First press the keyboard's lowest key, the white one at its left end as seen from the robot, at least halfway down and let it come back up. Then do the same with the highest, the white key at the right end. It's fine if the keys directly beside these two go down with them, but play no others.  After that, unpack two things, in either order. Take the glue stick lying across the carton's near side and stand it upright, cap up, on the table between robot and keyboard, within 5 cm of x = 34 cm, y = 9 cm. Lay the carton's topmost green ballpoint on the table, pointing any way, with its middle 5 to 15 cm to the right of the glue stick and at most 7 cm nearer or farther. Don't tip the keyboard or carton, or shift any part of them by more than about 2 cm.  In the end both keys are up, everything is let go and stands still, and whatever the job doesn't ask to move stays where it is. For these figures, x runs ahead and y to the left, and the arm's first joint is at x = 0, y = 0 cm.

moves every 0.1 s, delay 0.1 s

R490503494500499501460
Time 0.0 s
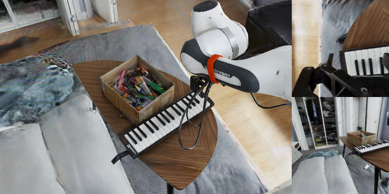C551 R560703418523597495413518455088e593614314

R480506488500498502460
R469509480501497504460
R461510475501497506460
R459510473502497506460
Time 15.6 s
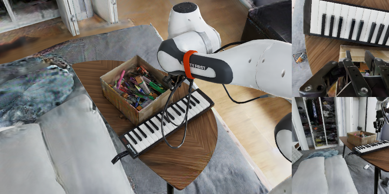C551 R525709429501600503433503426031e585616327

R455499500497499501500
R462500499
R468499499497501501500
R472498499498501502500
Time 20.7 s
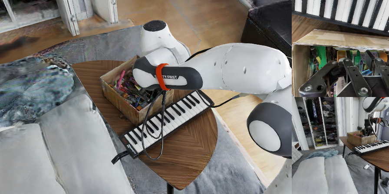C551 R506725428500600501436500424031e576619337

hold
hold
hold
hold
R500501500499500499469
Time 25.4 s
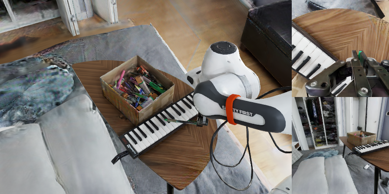C551 R549721395496600498486498401008e608617297

R525528477503491506492
R520532480503492506492
R514531484503494506492
R509529487503494505492
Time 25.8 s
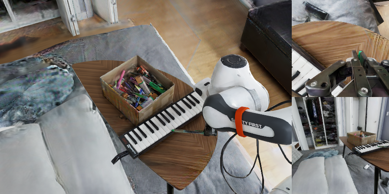C551 R556728390495600498491498400008e612619293

R505527491503495504492
R503523494503496504492
R502520496502497504492
R501518497502497504492
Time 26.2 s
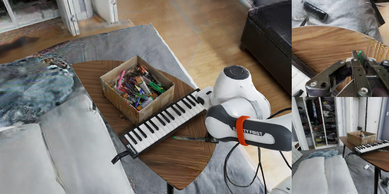C551 R557735388494600500493499400008e612619292

R501514498502497503492
R501514499501497503491
R501514499501497503491
R501515499501497503492
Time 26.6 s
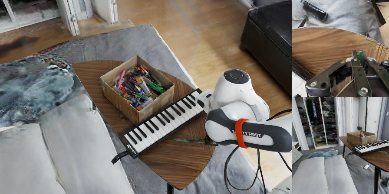C551 R557738387494600500493500400008e612619293

R501516499501497503492
R500513498501497503492
R500510498501497503492
R500507498501497503492
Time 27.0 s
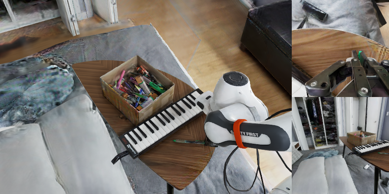C551 R557741388494600500493499400008e611618295

R500506498502497503492
R500506498502497503492
R500505497501498503492
R500503497
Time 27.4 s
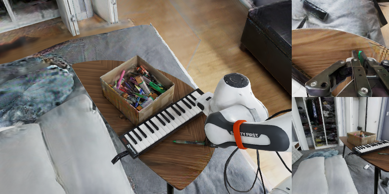C551 R558742388493600501495500400008e610618295

R499500498
R498499497
R498499497
R498499497
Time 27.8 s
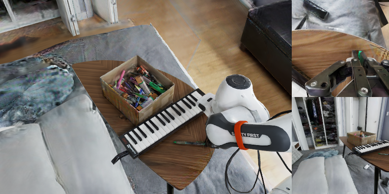C551 R558742388492600501496501400008e611618295

R498498498
R498498499
R498498499
R498499500
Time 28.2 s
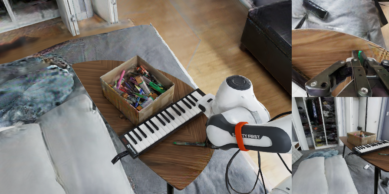C551 R558742387491600501496501400008e611619295

hold
hold
hold
hold
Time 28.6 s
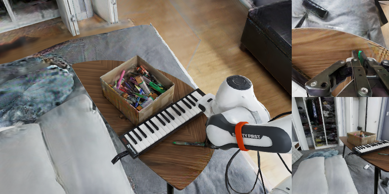C551 R557742387491600501496501400008e612619295

R500499500500500500525
R500499500500500500525
R500487500500500500524
R500475500500500500514
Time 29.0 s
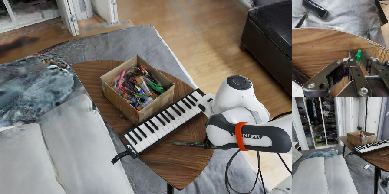C551 R557742387491600501496501400023e612619294

R496456505499498499500
R491441509499495498500
R477440522499489496500
R465446533498483495500
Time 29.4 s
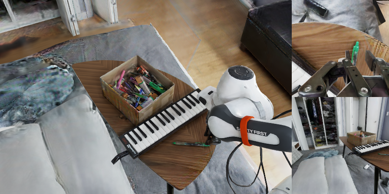C551 R556731388490600500498500400033e614620292

R462460537497481493500
R462472539495482492500
R464481539494483491500
R474491531495488492500
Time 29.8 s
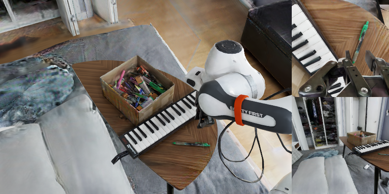C551 R545716397493600498517500402033e611618300

R473492532495488492500
R471491533496487493500
R467486536496485493500
R473490529496489494500
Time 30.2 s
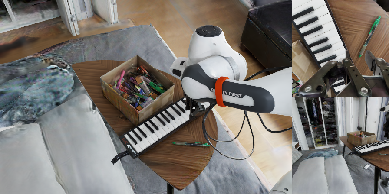C551 R538712405498600496530496405033e603615311

R471492531496488494500
R468495533496487493500
R464494537496485493500
R470497530496489494500
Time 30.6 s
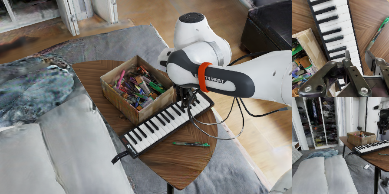C551 R531709411502600494540494408033e596614318

R468501532496489494500
R467503534496488494500
R462504538496486494500
R469504531497489495500
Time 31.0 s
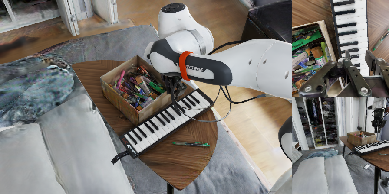C551 R523707418507599492550490414033e586616327

R469507530497490495500
R472508528497491495500
R473507527497491495500
R475507525497492495500
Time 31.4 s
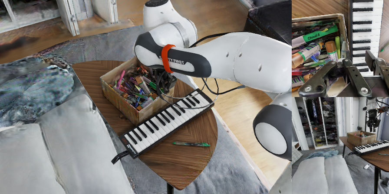C551 R516708425510599492558487420033e577619335

R477507522497493496500
R483507517498495497500
R485506515498496497500
R487506513498497497500
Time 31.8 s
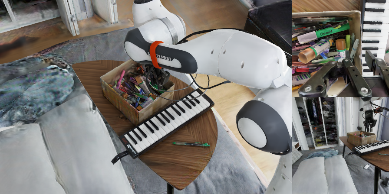C551 R511709431513599491563485424033e571622341

R488505512498497497500
R488506512498497498500
R488506512498496498500
R488507512498496498500
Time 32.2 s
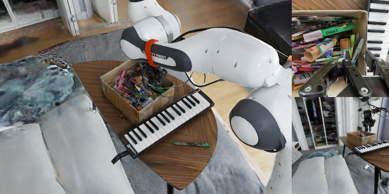C551 R509709432514599491565484426033e569623343

R489506510498497498500
R491506508498499498500
R493506506
R495506505
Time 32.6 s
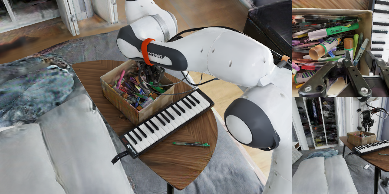C551 R507709434515598491567483427033e567625344

R496506505
R496506504
R496505504
R497504504
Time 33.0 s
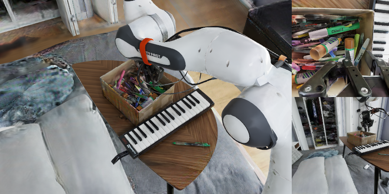C551 R506710434516598490566482428033e566626346

R499502503
hold
hold
R501498499
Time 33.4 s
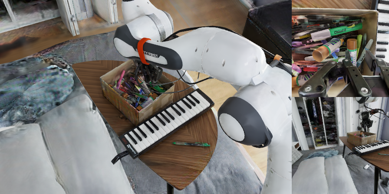C551 R506711436517598490566481427033e564627347

R500499498
R501499498
R501500498
R501500498
R501500498
R501500498
R501500498
R501500498
R501500498
R501500498
R501500498
R501500498
R501500498
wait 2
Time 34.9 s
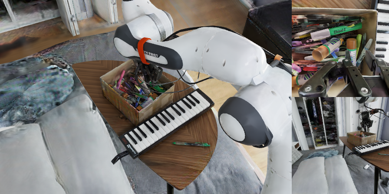C551 R506710435517598489566481428033e565627347

hold
hold
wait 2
R501512501501499500500
R504523500501498500500
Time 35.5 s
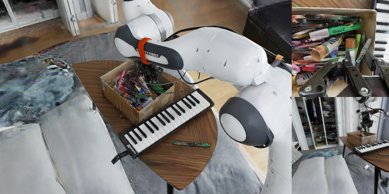C551 R506710435517598489566481428033e565627347

R505532499
R507534499
R506525499
R505521500
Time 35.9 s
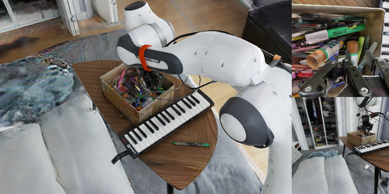C551 R508720434517598489567481428033e565627347

R504518501
R504515502
R504513502
R504512503
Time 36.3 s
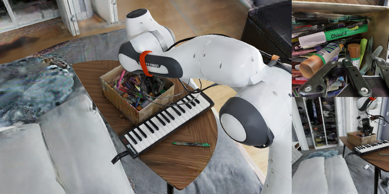C551 R508725433517598489567481428033e565627347

R503511503
R504512501
R504513500
R504513500
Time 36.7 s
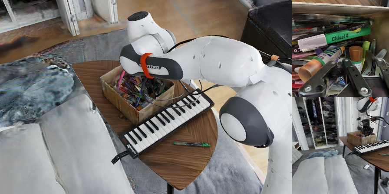C551 R509727433516598490567482428033e565627347

R503511501
R503508501
R503506501
R502504502
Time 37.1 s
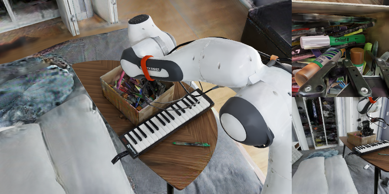C551 R509729433516598490567482428033e565627347

R502504502
R502504502
R502504502
R502503502
R502503502
R502503502
R501503501
R501502500
R500501500500499499467
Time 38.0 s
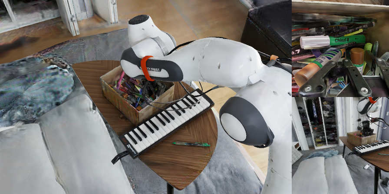C551 R509729433516598490568482429033e565627347

R500501500500500499467
R500501500500500499469
R500502499499500499476
R500502499499500500476
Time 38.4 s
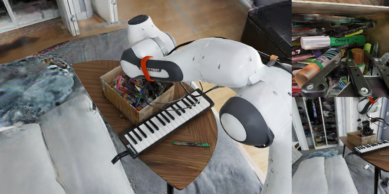C551 R509729433517598491568482429024e565627347

R500502499499500500476
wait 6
R500492499
R500483499
R500472499
R500461499
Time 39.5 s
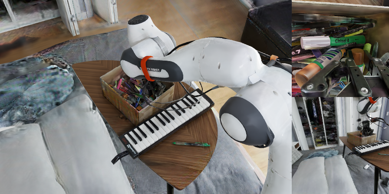C551 R509729433517598491568482429024e565627347

R499443500
R498429500501500500490
R501425493508499496490
R504427485513498492490
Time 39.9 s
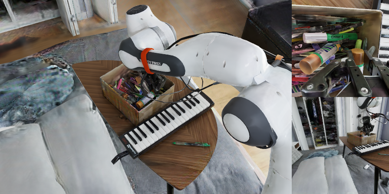C551 R510718433518598490568480429024e567625345

R506443475518498488490
R506458467521499486490
R509473463522499486490
R512482462522499486490
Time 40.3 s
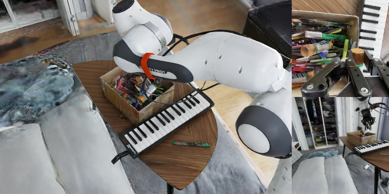C551 R511703428531595507569482430024e570621337

R515485463522499486490
R516484465523500486490
R517484465524500487490
R516483464524499487490
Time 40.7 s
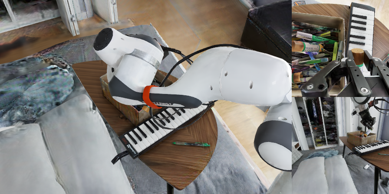C551 R513701418546584527569485430024e574618329

R517484464524499487490
R517484463524499488490
R517485463524498488490
R517485463524498488490
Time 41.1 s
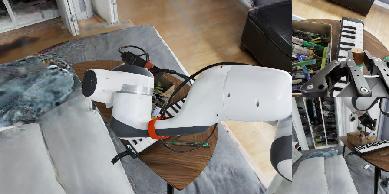C551 R516699406559565548570488430024e576617323

R517486461524498488490
R517487460525498488490
R517489458525498488490
R517491456525497488490
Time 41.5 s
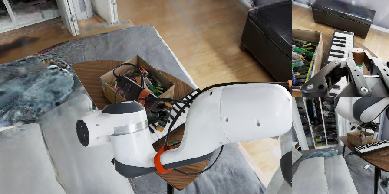C551 R520698396565546561571491430024e576616320

R512492469519498492490
R511495470518498493490
R511496469518499492490
R509496472517499493490
